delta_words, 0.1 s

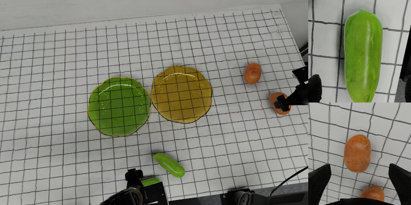R 498 674 239, 8 98 15, -94 13 -32, 96. L -39 697 -67, 12 99 5, 23 2 -97, 76. Camera 776, 0 95 32, 100 0 0

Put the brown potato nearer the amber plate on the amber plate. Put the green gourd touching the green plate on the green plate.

R right 3 down 30 away 5 ccw 1 close 1 L right 3 down 23 away 1 tipaway 0 close 1
